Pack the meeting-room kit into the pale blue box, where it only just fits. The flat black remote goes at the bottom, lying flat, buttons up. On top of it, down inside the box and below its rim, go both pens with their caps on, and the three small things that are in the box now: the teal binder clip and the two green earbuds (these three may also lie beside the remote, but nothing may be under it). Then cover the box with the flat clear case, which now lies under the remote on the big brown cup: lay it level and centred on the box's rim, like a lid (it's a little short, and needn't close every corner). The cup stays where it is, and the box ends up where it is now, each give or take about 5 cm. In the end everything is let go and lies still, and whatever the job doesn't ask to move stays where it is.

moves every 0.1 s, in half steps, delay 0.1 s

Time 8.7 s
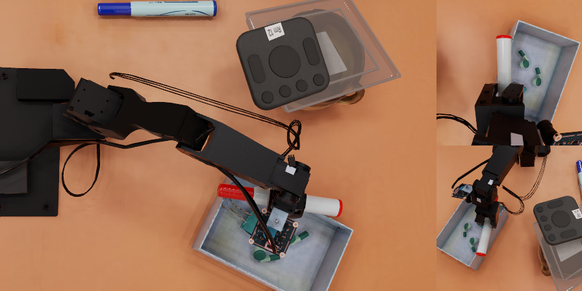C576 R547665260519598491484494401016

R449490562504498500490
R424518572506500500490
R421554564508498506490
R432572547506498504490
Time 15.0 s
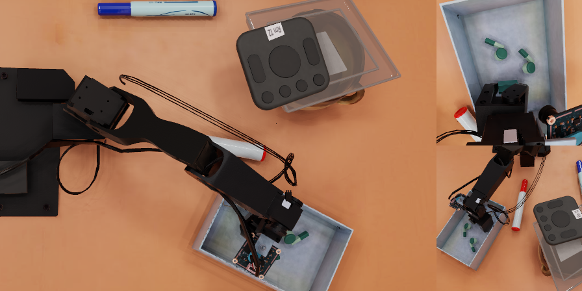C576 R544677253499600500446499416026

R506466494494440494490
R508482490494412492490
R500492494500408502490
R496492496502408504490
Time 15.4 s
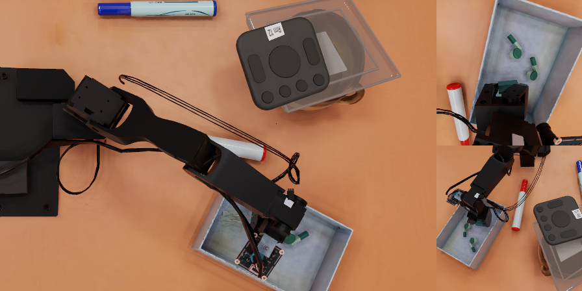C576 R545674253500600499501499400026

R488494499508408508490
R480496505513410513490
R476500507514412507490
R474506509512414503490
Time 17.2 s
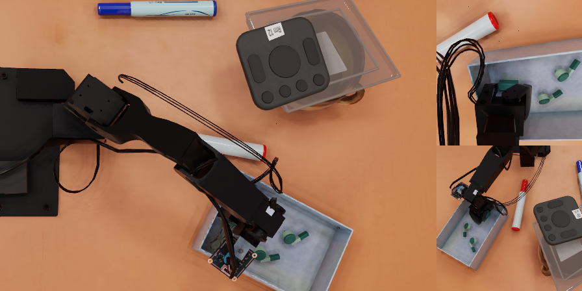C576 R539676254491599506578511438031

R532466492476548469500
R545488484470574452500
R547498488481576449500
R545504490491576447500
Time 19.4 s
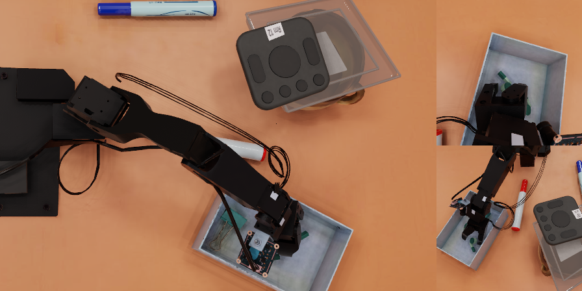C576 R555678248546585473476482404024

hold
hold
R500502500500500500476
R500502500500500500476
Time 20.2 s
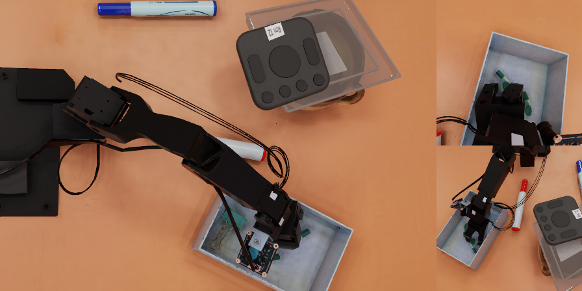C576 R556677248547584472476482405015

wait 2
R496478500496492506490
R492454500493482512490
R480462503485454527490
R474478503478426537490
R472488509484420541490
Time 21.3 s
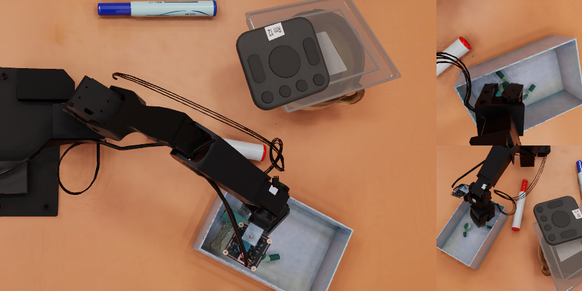C576 R545673255510599493585488449015

R481502523507416524490
R489518515505454514490
R498530502502490502490
R498518502
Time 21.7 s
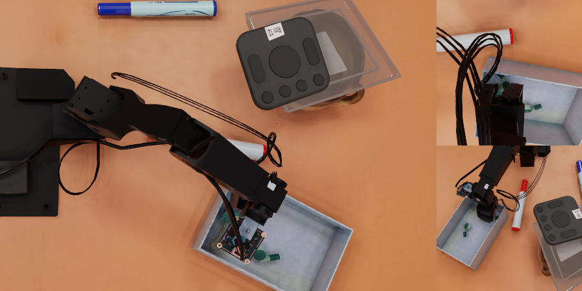C576 R542676258502600498597497475015

R500506502
R500506500
R500506500
R500506500
R500508500
R500506500
R500506500
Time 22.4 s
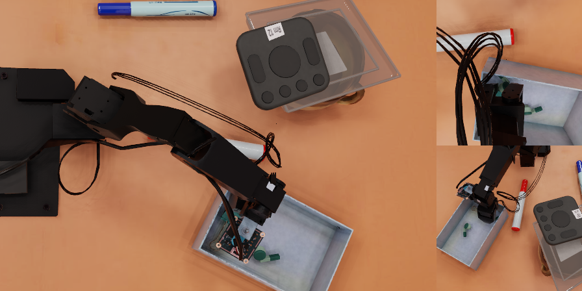C576 R542676258502600498597497476016

R500504500
R500504500
R498504500
hold
hold
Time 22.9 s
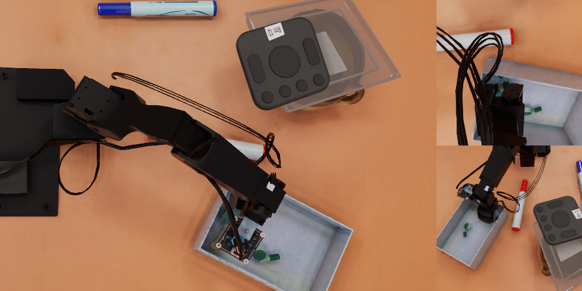C576 R543676258503600498597497476016

hold
R498502502500502500514
R498502502500502500509
R498498502502500504506
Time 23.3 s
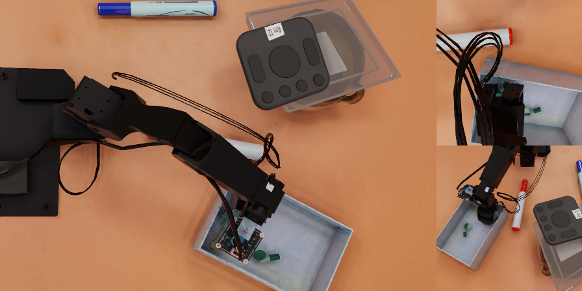C576 R542679258501600499597499476022

R506484498
R506488498496500494500
R504490498
R504492498
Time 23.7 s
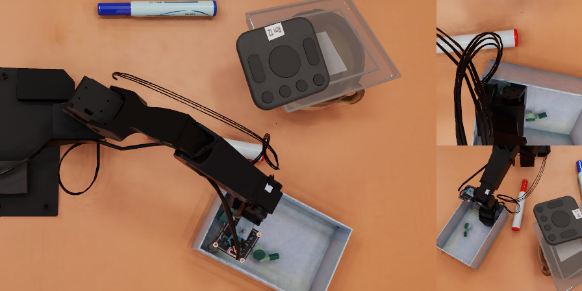C576 R542678258500600499597500476023

R502472492496490494500
R503452486494480492500
R509470472491446490500
R514498463487414489500
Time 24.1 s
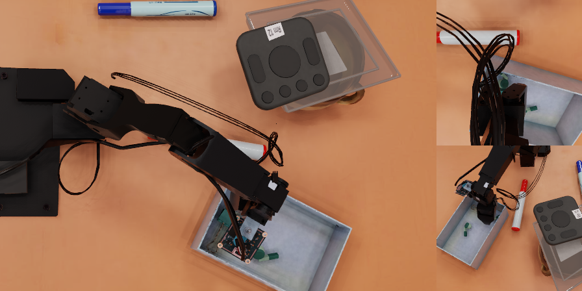C576 R543672256506600496600494503023

R512508461484410493500
R510506458480408495500
R510504458476410497500
R508504456474412499500
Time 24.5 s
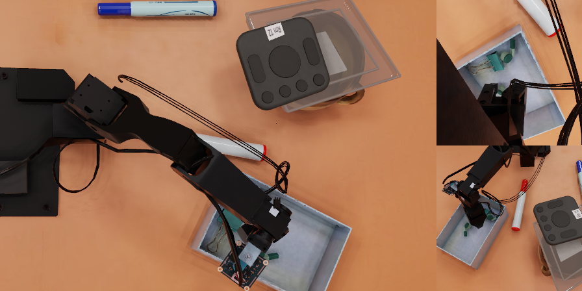C576 R546673248515598487563500578023

R503502472484454499500
R499502490
R498502496
R498500496
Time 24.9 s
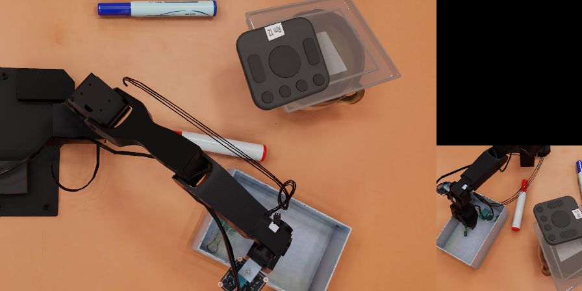C576 R547673246518597485553503585023

R496500496
R498502496
R498502496
hold
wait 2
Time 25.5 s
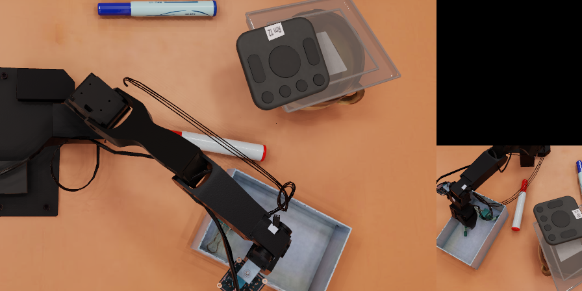C576 R547674245518597485554503584023

hold
R498510502502500504500
R496522502506498506500
R496528504506498506500
R498526502
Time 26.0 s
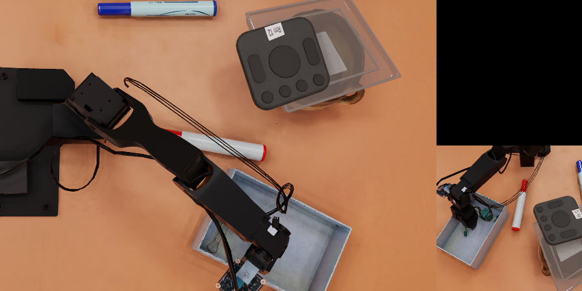C576 R547677245516598486554503584023

R498516502
R498506502
hold
hold
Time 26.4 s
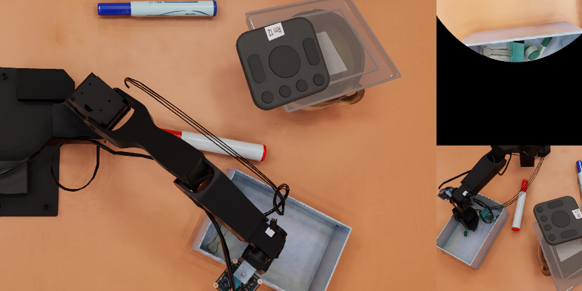C576 R546679245515598487554503584023

hold
R500502502500498500477
R500502502500498500477
R498500500500500500483
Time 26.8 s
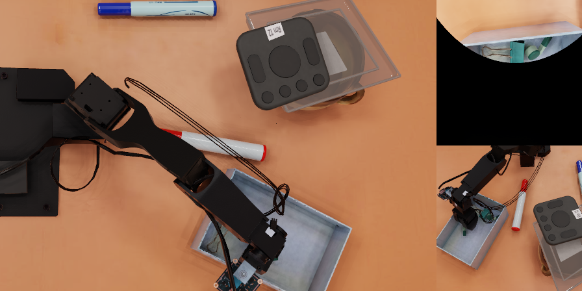C576 R546679245515598487554503584016

R500500500500500500485
R500500500500500500485
R500500500500500500485
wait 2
R498478500502512498490
R496454502504526496490
R488462501508560494490
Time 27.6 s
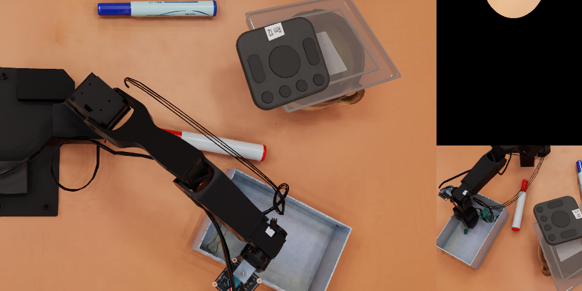C576 R545674246513599489567500574016

R482478505512588495490
R473492511518592501490
R475492511516592501490
R475498511514590503490
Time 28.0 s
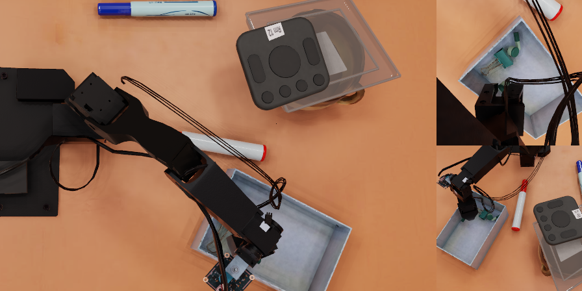C576 R540672248506600494599494510016

R477502511512586503490
R486518507506548502490
R496532502502510502490
R496522502504504504490
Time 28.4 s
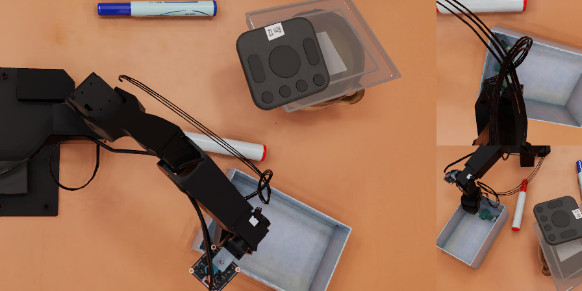C576 R538675249504600495598495481016

R498508502
hold
hold
R500500500500500500514
R500500500500500500508
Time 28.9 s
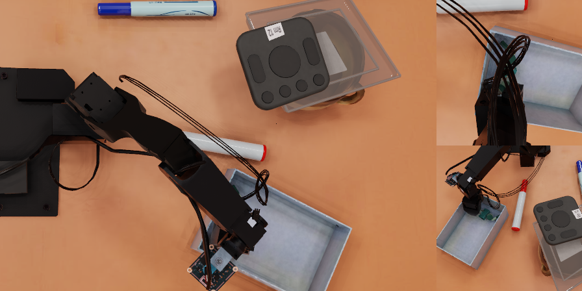C576 R538676249504600496598496480019

R500500500500500500507
hold
hold
hold
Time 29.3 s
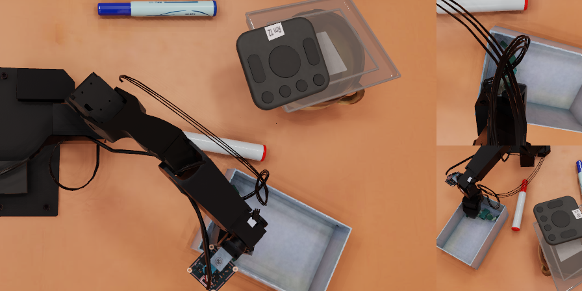C576 R538676249504600496598496480023

hold
R505470512492496492500
R511442525487492483500
R521430559466480452500
R523436595462468422500
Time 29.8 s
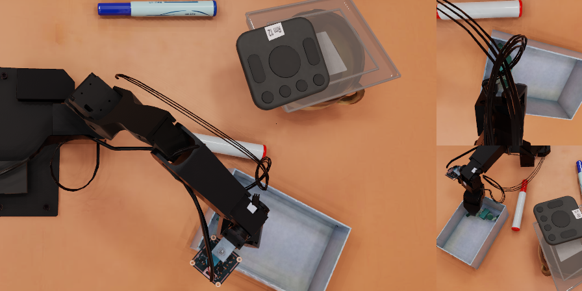C576 R540667254522596484596476486023

R506446612473462407500
R490456612491456399500
R473476601509454402500
R461492590523448407500
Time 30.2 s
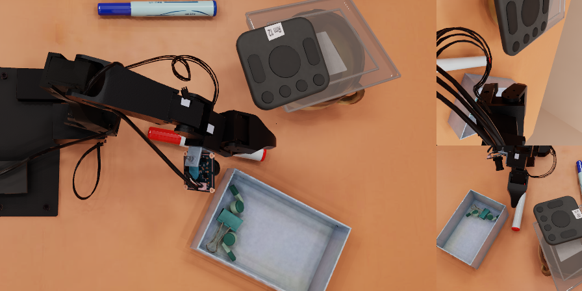C576 R539656279591542498542410512023

R468506580530442425500
R481516565527446449500
R486518541515464477500
R489516521506480494500
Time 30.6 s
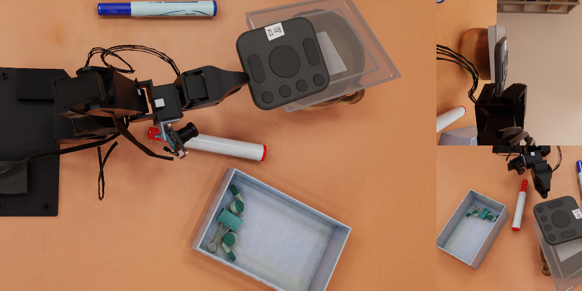C576 R536655290596501529500400502023

R496514506498494508500
R498502504
R498502504
hold
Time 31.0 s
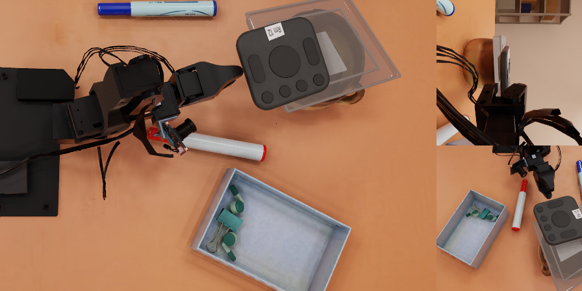C576 R536657290595504531503400502023

hold
hold
hold
hold
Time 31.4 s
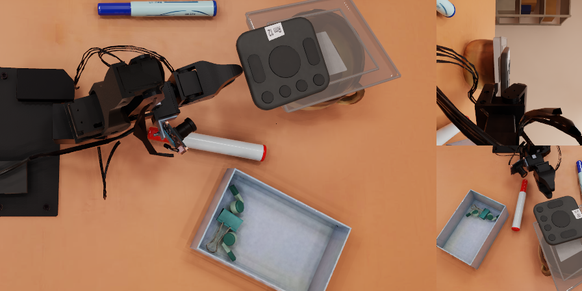C576 R535657291595504532503400502023

R512500505500500494500
R526500509503500488500
R533498512505500488500
R533494512502500492500
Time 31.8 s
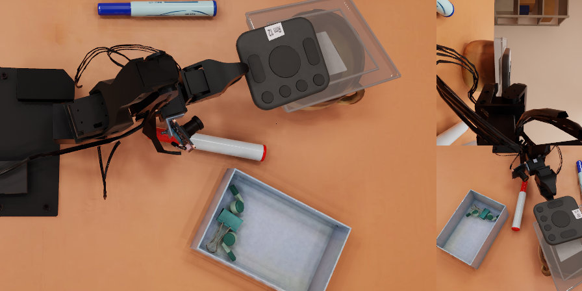C576 R540658292595500532500400501023

R520486507
R506478502502500494500
R504484492502506494500
R507492484502512496500
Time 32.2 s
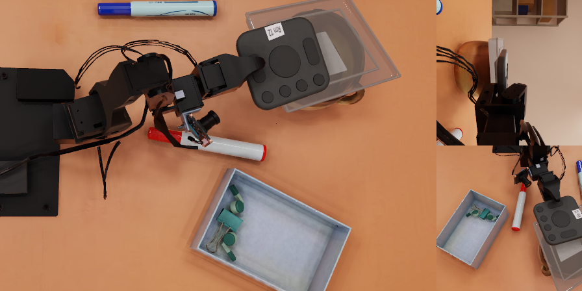C576 R541657293595502532502400502023

R507492488500508494500
R504492494500506494500
R504494496502504494500
R504492496502504494500
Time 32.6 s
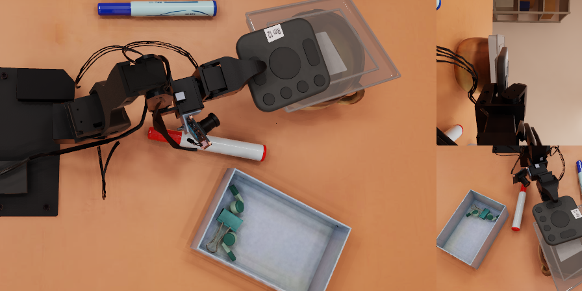C576 R542657292596502529501400502023

R504492496
R504494496
R502494498
R502496498
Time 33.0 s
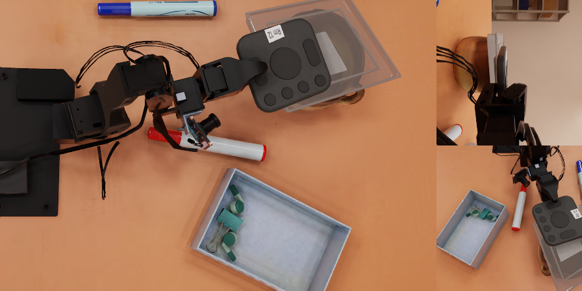C576 R542657292596502529501400502023

hold
R500498500500500498476
R500498500500500500476
R500498500500500500483
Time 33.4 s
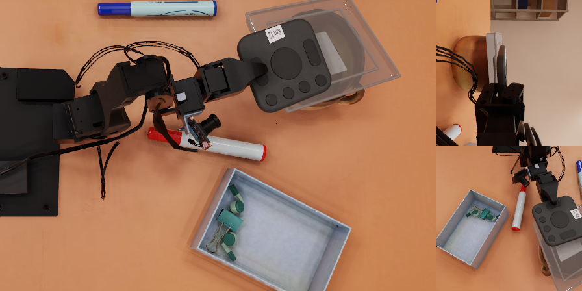C576 R542656291596501528501400502011

R500498500500500498489
R500500500500500498489
R500500500500500500489
hold
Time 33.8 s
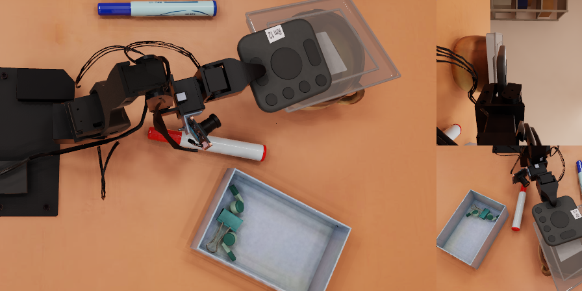C576 R542656291596501528501400501011

hold
R504478492500506500490
R509460482500514504490
R523470445500540506490
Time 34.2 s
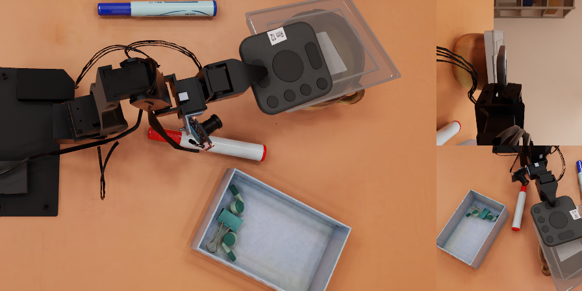C576 R544654288598508518508400503011

R536484414498560508490
R527496401499564516490
R515496399503562516490
R501496396503560514490
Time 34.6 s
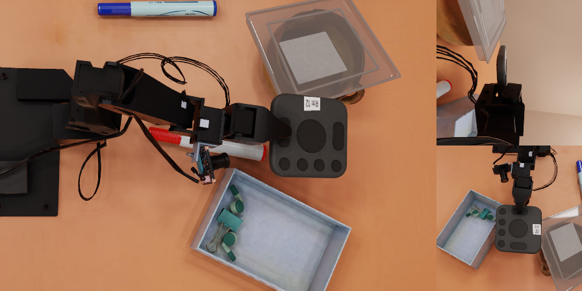C576 R548653269595520477520402497011

R491496397503558512490
R496502416511544521490
R503508434517530529490
R506502464509514514490
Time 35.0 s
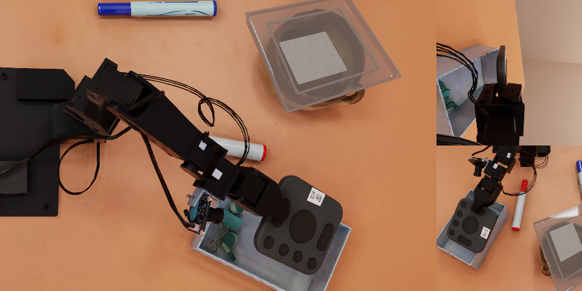C576 R547656251576541450535409478011

R505494488
R504494498
R504496500
R504496500
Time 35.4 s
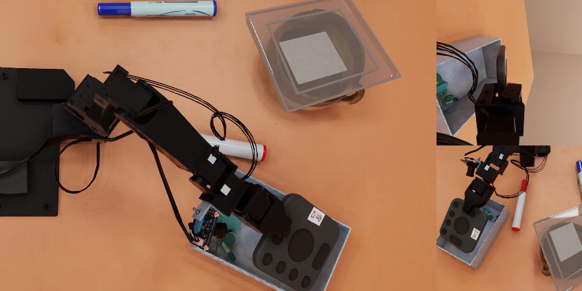C576 R547655250575542449535409477011

R502496500
hold
hold
hold
hold
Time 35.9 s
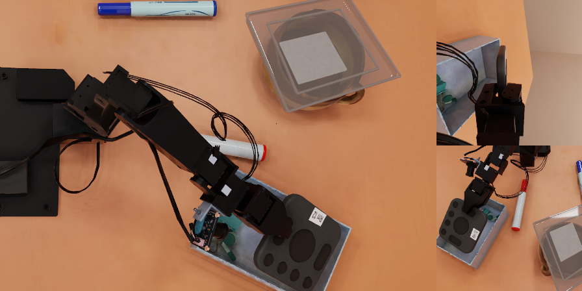C576 R547655250575541448535409478011

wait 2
R504518498502500502490
R506536496504500506490
R508544494506500508490
R508544494506500508490
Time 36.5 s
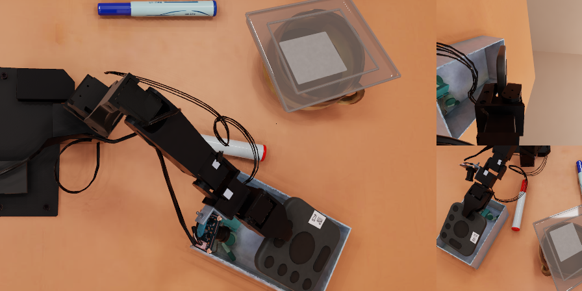C576 R549660249574543449536410476011

R506538496504500506490
R506530496502500502490
R506524498
R504524500500498502490
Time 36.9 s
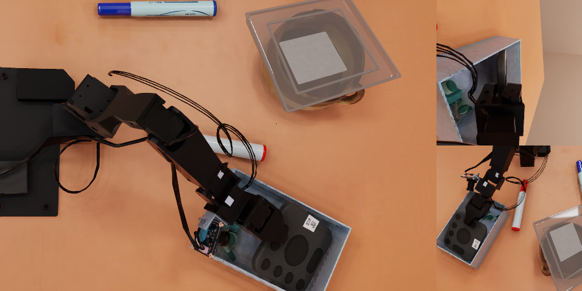C576 R550667248573547450539412474011

R502512500
R500506502
R500504502
hold
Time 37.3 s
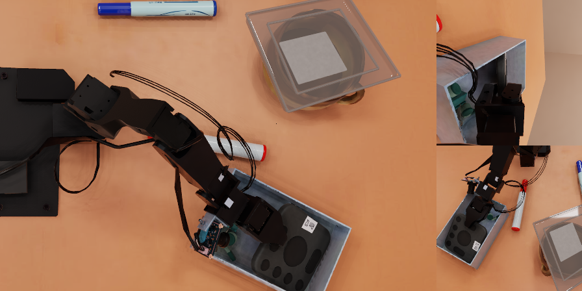C576 R550668248573546450539411475011

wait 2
R500502502502500500524
R498502502502500500524
R498502502500500502521
R498502502502500502510
